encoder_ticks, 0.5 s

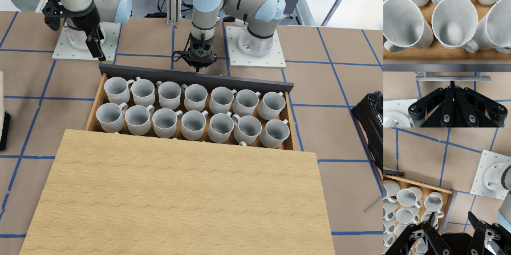R joints 88 -119 129 -95 -84 77, 265 -222 208, -8 10 -99, -98 -19 6, 87. L joints -120 -80 -141 -50 90 -25, 216 98 75, 0 0 -100, -8 -100 0, 0. Camera 878 14 795, -49 7 -87, 2 100 7
3050,695,3515,963,1089,2920,87,685,1142,444,1482,3071,1758,0

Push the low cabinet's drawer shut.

3050,695,3515,963,1089,2920,88,718,1084,492,1495,3071,1790,0
